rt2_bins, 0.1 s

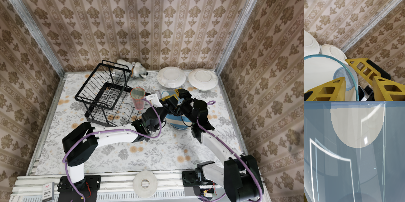R 357 -179 217, 85 50 -17, -32 23 -92, 77. L 325 -160 269, 82 -57 4, -40 -53 75, 30. Camera -136 -34 924, 56 -3 -83, -4 -100 1

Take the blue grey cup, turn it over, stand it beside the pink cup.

0 128 129 127 127 129 129 162 127 127 128 128 128 126 255
